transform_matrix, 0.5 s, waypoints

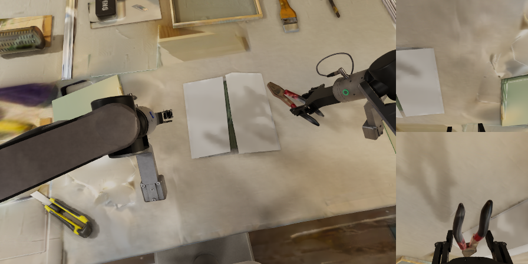R 438 -342 68, 33 27 -90, -62 79 0, 52. L 433 53 134, 47 -10 -88, 3 100 -9, 42. Camera 155 -11 700, 37 -5 -93, -17 -99 -1
right matrix: -0.713 -0.617 0.334 0.438 -0.556 0.787 0.267 -0.342 -0.427 0.005 -0.904 0.068; gripper: 0.052
left matrix: -0.883 0.030 0.467 0.433 -0.018 0.995 -0.098 0.053 -0.468 -0.095 -0.879 0.134; gripper: 0.042

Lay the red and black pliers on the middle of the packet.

right matrix: -0.512 -0.823 0.245 0.454 -0.740 0.568 0.360 -0.206 -0.435 0.003 -0.900 0.067; gripper: 0.011
left matrix: -0.884 0.031 0.467 0.433 -0.017 0.995 -0.098 0.053 -0.468 -0.095 -0.879 0.134
